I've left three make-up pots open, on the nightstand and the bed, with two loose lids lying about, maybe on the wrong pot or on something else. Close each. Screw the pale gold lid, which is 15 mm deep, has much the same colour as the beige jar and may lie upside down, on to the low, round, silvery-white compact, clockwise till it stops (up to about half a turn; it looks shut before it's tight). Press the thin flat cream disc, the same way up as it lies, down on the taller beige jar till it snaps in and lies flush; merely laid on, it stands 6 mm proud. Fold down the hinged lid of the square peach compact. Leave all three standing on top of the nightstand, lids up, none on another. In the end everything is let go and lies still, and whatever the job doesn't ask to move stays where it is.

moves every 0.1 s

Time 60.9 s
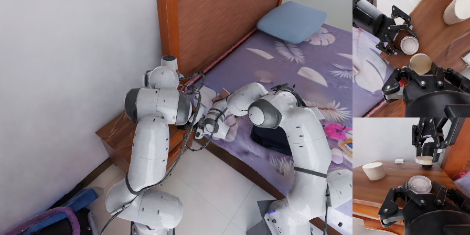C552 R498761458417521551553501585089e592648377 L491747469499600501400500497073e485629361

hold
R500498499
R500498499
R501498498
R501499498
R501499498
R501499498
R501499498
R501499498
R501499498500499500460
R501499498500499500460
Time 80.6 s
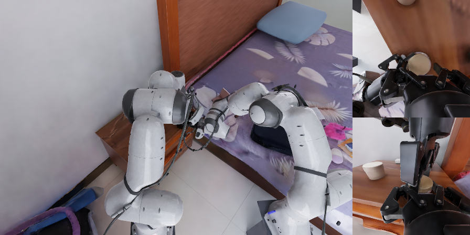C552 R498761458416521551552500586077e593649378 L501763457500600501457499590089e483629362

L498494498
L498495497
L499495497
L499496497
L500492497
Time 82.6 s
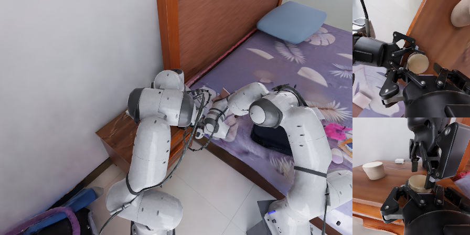C552 R498761458416521551552500586077e593649378 L500760456500600498402500521089e488627359

L502508500501488500500
L502506502502492500500
L501506502502494500500
L502506502502496500500
L502506502502496500500
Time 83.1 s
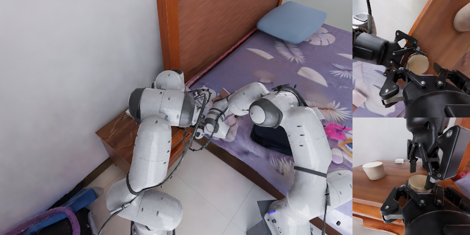C552 R498761458416521551552500586077e593649378 L500760455500600498401500514089e489627359

L502506502502497500500
L502505503
L500503503
L499501502
hold
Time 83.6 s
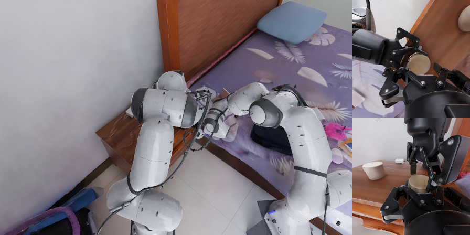C552 R498761458416521551552500586077e593649378 L500762456499600500401499512089e490628359

hold
hold
hold
hold
L501499500500500499460
L501499500500500499460
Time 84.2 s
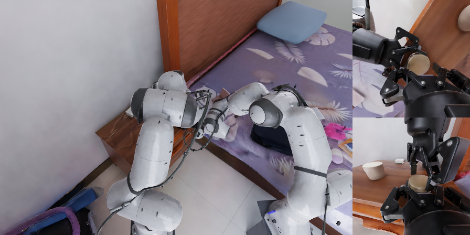C552 R498761458416521551552500586077e593649378 L501761456500600500401500512080e490628359

L501499500500500499460
L497501500499501500460
L496502500499501501460
L496502500499501501460
L498504498499501501460
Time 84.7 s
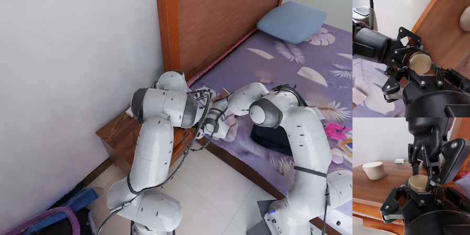C552 R498761458416521551552500586077e593649378 L501761456500600500401500512072e490628359

L500505497
L501506497
L501506497499513501490
L501506497499525501490
L501506497499535501490
L501506497499539501490
L500506497499542501490
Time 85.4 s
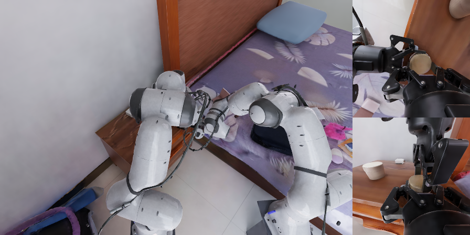C552 R498761458416521551552500586077e593649378 L501761456500600500409500541072e489628360

L500506497500543501490
L500506497500532501490
L500506497500521501490
L500506497500512501490
L500506497500508501490
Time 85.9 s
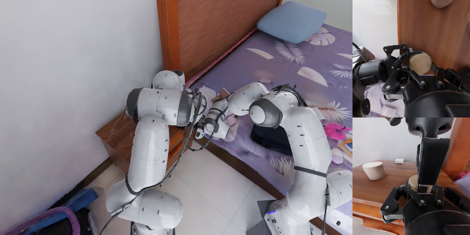C552 R498761458416521551552500586077e593649378 L502761456501600500422501563072e487628360

L500506497500508501490
L500506497500508501490
L500506497500508501490
L500506497500508501490
L500506497500508501490
L500506497500508501490
L500506497500508501490
L500506497500508501490
L500506497500508501490
L500505497500507501490
L499504497500507501490
L499504497500514501490
L499504497500520501490
L499504497500525502490
L499504497500527502490
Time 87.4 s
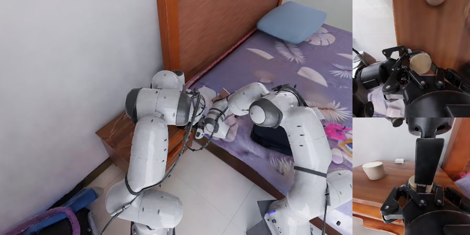C552 R498761458416521551552500586077e593649378 L502761456501600500429501571072e486628360

L499504496500523502490
L499504496499518501490
R499500498 L499504496499514502490
R498500498 L499504495499512502490
R498500498 L499504495499511502490
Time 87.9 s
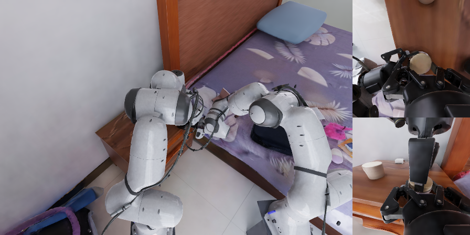C552 R498762458416521551552500585077e593649378 L502761456501600501437500577072e485628360

R498500498 L499504495499510502490
R498500498 L498504495499508501490
R498500498 L498504495499507501490
R498500497 L498504495499504501490
R498500497 L499504495499503501490
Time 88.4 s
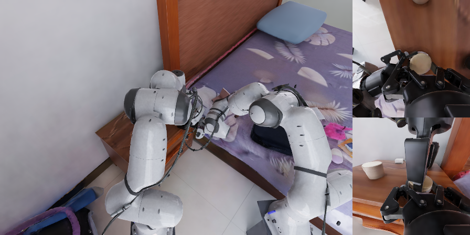C552 R499762458416521551552500585077e593649378 L502761456500600501442499582072e485628361

R498499497 L499504495
R497499497 L498504495
R497499497 L498504495
R497499497 L498504495
R498499498 L499503496
R499500499 L499502497
L500501498
R500500500 L500501499
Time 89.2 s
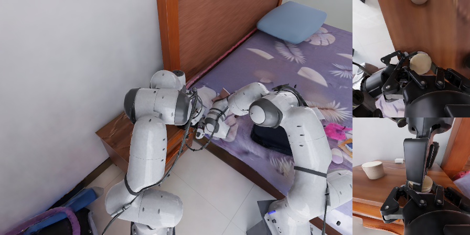C552 R499762458416521551552500585077e593649378 L502761456500600501443499582072e485628361

R500500500500500500514 L500501500
R500500499500500500513
R503498498500500500513
R505495497500500501507
R509494496 L499501500500495500517
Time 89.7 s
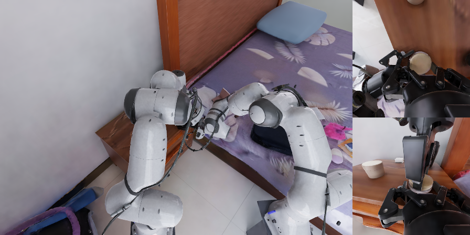C552 R499762458417522551552500586089e593649378 L502761456500600501447499585072e485628361

R511492494 L499501500500494499517
R514491493 L499500500500494499517
R516490491 L501498502500494499511
R516489491 L504493506501494499500
R515488490e516485500 L506491507502494499500
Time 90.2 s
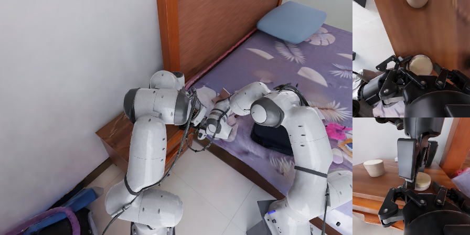C552 R502762456417522551552500585089e594647377 L500763455499600500446500584089e484628361

R514487490e516485500 L506476506501495499500
R513486490 L506462505501496499500
R510485491 L505456504501497499500
R511468490 L496444491500497499500
R512450488 L487436479500497499500
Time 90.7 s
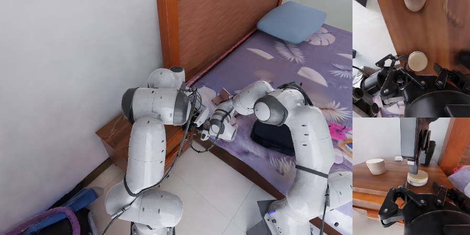C552 R507762454417524551553501585089e597644377 L500753457499600501445499584089e483624357

R515428486502499502500 L477431465500497499500
R510430489502499503500 L481446467
R512418487502498503500 L478445461
R512419486501498503500 L478448459
R513418484501498503500 L476446458
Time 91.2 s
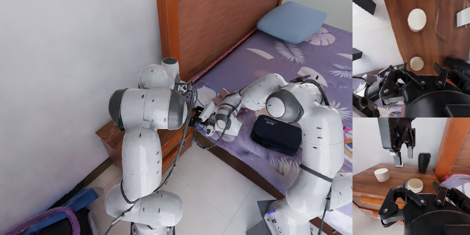C552 R512745452418523552553500585089e602631370 L491735448499600501443499582089e479612344

R509435486 L483458467
R505452488 L491471476
R500467490 L499484485
R497476492500498503500 L502492490
R496479495501498503500 L503495494
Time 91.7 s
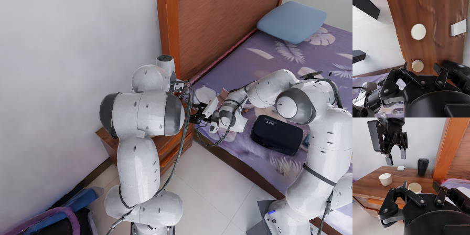C552 R515736450417523551553500585089e605623364 L487728441499600501443499582089e477607335

R496479497501499503500 L503494496
R497479498 L503493497
R498484498 L503493498
R499490498 L503495498
R500496499 L503497498
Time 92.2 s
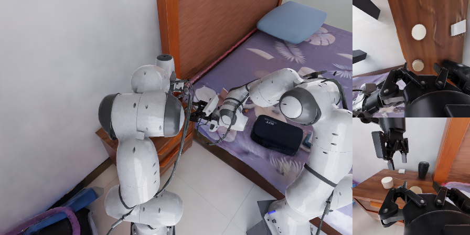C552 R514730449417521551552500585089e606620362 L487726441500600501443499582089e477606334

L502500499
R500502501
R499502501
R499502501
R499502502
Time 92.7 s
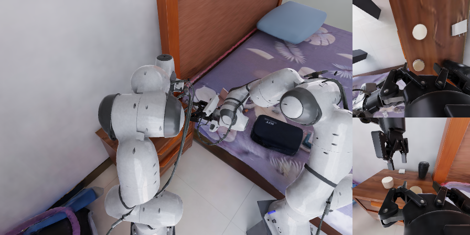C552 R514730449417521551552500585089e606620362 L488726440500600501443499582089e477606334

R499502502
R499502502
R499502502
R499502502
R499502502
R499501502
R499501502
R499500502
R499500502
hold
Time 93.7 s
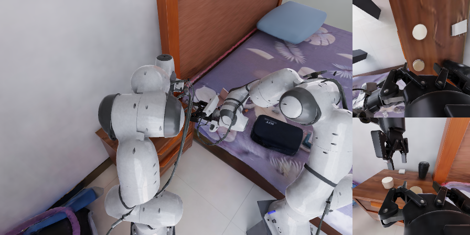C552 R514730449416521551552500585089e606621362 L488726440500600501443499582089e477606334

hold
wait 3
L501499502
hold
hold
hold
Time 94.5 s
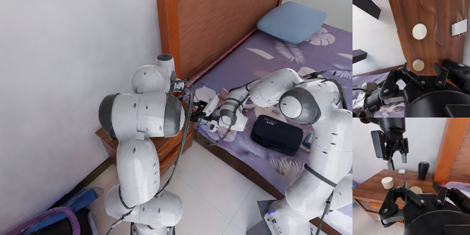C552 R514730449416521551552500585089e606621362 L488726441500600501443499582089e477606334

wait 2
R500499501e500500500
R499496505501498500500e500501501
R498492510503496501500e500503503
R497488517504494501500e500505505
R495483523505493503500e500507508
R494480528506491504500e500510510
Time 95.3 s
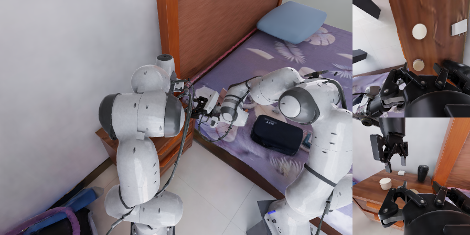C552 R513726454414517547547494588089e606622364 L488726441500600501443499582089e477606334

R493478531507488504500e500512513
R494477533507486502500e500515515
R496478534507485501500e500517516
R498478534508483500500e500518517
R502481533508481498500e500520518
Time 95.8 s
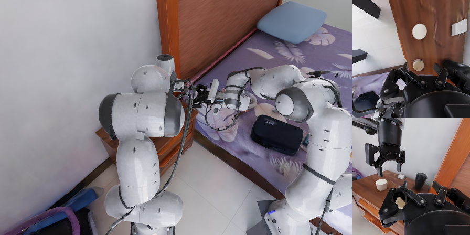C552 R513717466406513532529481594089e607626368 L488726441500600501443499582089e477606334

R506486532507480495500e500522519
R510492530507480492500e499524519
R514497527506479488500e499525519
R519503524505479485500e499526519
R525508523504479482500e499527519
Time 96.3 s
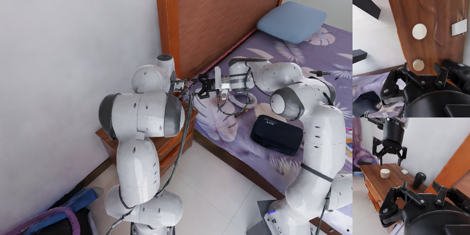C552 R521715475404526508499468595089e608632373 L488726441500600501443499582089e477606334

R532513522503480479500e499528519
R539518521502482476500e500528518
R545522521501484473500e500529518
R551523521500486471500e500529517
R556523521500488469500e500529516
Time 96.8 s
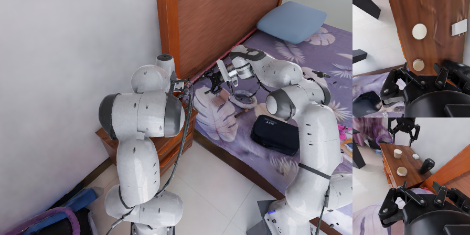C552 R539723481419557490467469589089e609640378 L488726441500600501443499582089e477606334

R560521521499490468500e500529515
R562519521499492468500e500528514
R563515521499495469500e500527513
R562512520499497470500e500526512
R559508519500499472500e500524511
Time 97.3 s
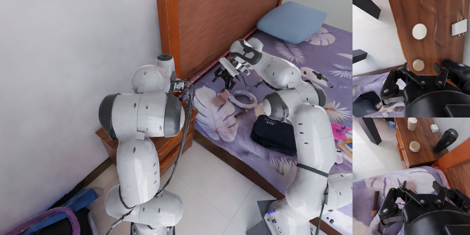C552 R565730488449585484448485584089e610646382 L488726441500600501443499582089e477606334

R554504517500500474500e501522509
R548500515500501477500e501520508
R540498512499502481500e501518507
R531497510499502485500e501516506
R520497507499502490500e501513505
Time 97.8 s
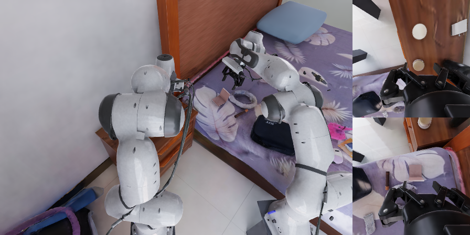C552 R582731493473595485445497584089e610651384 L488726441500600501443499582089e477606334

R510497504499502494500e500510504
R505497501499502496500
R502497499498502498500
R501497499498502498500
R501497499498502499500
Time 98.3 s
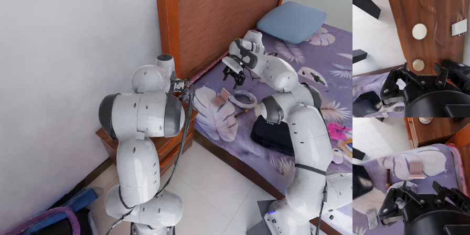C552 R583731494476596486445499584089e610652385 L488726441500600501443499582089e477606334

R501497499498502499500
R501497499
R501498500
hold
hold
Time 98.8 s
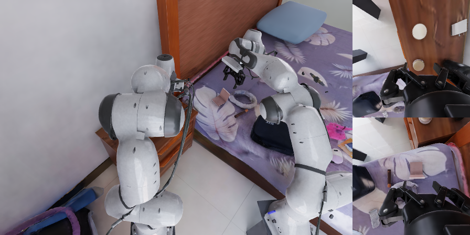C552 R583730493477596485447501585089e610654385 L488726441500600501443499582089e477606334

hold
hold
hold
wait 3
R497507498501499501500
R495515496502499502500
